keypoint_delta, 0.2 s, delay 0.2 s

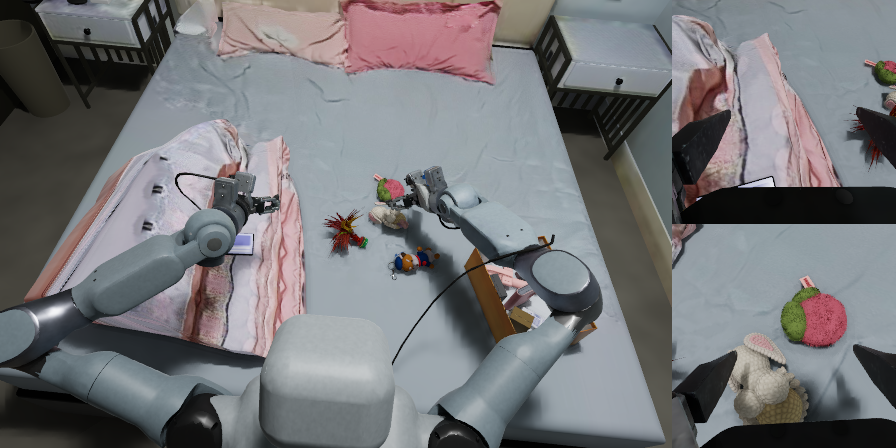R 219 1021 807, -37 70 61, 87 2 50, 101. L -179 829 664, 15 57 81, 98 1 -19, 101. Camera 1115, 2 83 56, 100 -2 0

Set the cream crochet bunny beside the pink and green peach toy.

R522506476478492460454492507
